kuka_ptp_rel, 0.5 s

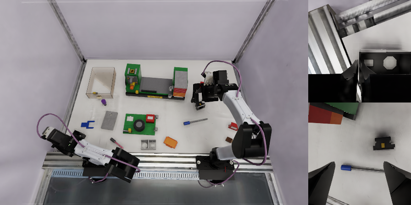R joints 4 82 64 -41 -17 -2, 321 -233 138, 47 33 -82, 25 -94 -24, 89. L joints 69 34 16 -27 0 -1, 72 493 53, 26 66 -70, 94 -35 1, 3. Camera -173 12 956, 50 1 -87, 2 -100 -1

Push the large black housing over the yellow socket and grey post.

L: PTP_REL {A1 -8.49, A2 -0.74, A3 6.46, A4 -3.88, A5 2.31, A6 7.90}
L: GRIP(0.0)
